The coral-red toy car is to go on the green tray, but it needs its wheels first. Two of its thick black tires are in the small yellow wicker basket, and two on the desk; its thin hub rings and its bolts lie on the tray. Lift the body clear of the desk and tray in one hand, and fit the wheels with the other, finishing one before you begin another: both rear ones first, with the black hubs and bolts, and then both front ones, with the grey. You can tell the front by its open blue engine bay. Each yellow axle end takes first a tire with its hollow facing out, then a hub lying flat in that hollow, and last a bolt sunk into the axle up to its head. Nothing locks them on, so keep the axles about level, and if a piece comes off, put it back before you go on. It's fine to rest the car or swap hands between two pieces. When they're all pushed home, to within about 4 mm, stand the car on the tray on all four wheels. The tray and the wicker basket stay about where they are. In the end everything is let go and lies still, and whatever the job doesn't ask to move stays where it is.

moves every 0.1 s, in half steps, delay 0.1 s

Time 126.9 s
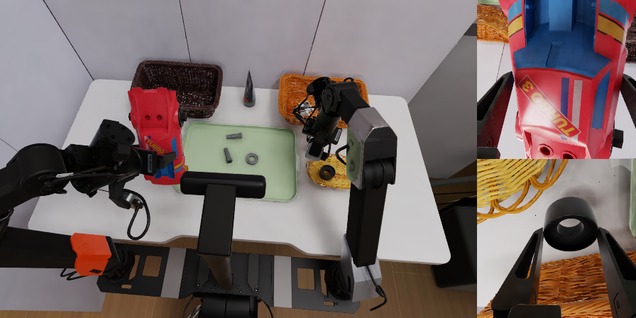C561 R562690369506599512409500541045 L453642334534567566406518530090

hold
R482496503502506508490
R466492508503510516490
R445484511504514526490
R429480512504516534490
R422478509504514536490
R426478505502514536490
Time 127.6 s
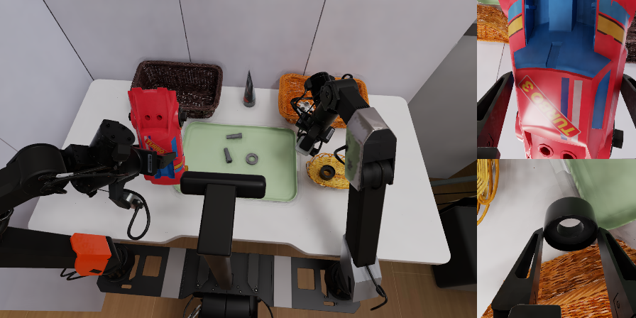C561 R550686371485598515418479553045 L453642334534567566406518530090

R426480495500514536490
R427482487498516536490
R430486470492514535490
R434486462490512535490
R437488454488512535490
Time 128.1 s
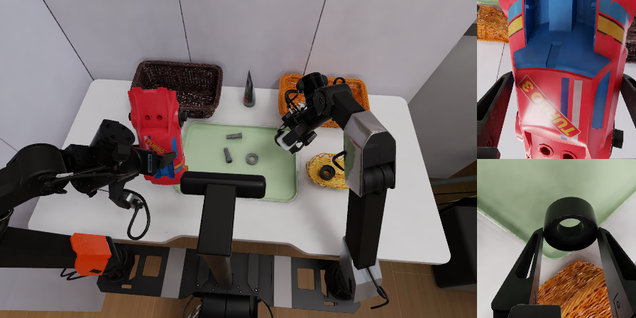C561 R532682368458589516438458566045 L453642334534567566406518530090

R441490448484512533490
R464494462491506519490
R466494462489504519490
R451492453484510529490
R464496464489506519490
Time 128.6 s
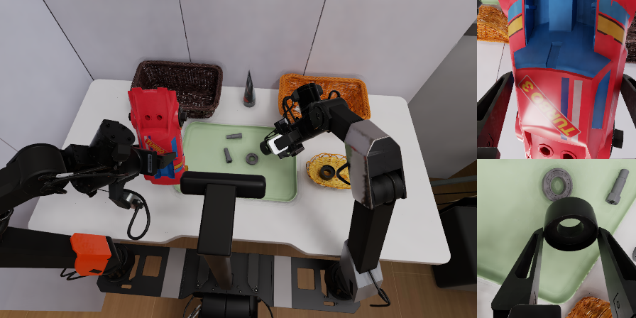C561 R520680358439578511456455578045 L453642334534567566406518530090

R466492462489504519490
R453488457482510527490
R443488447478508531490
R441486452480508531490
R443480457480508533490
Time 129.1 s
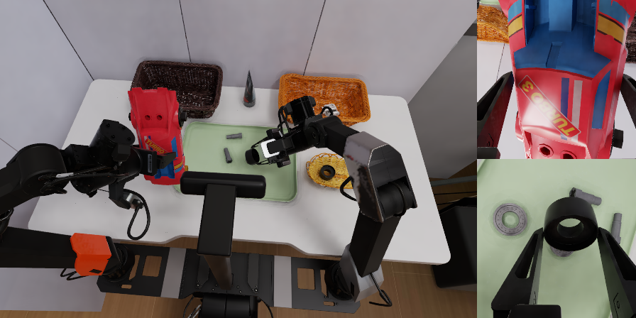C561 R509677349424564507474460588045 L453642334534567566406518530090

R441478460480506533490
R442476468482504533490
R442474470482504533490
R444474471480504533490
R446474469480500533490
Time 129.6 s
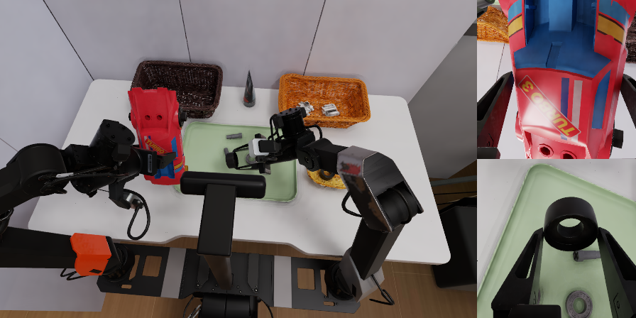C561 R494670343408539504492472596045 L453642334534567566406518530090

R450474467480500533490
R452476467480500533490
R455480461478498531490
R459484458474498530490
R466494466479498519490
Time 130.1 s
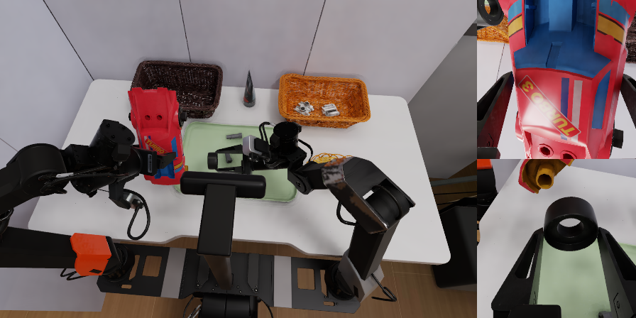C561 R483659335400509501500491600045 L453642334534567566406518530090

R473504478489498511490
R479506485491498509490
R483506485492498506490
R487510489494500502490
R488510493
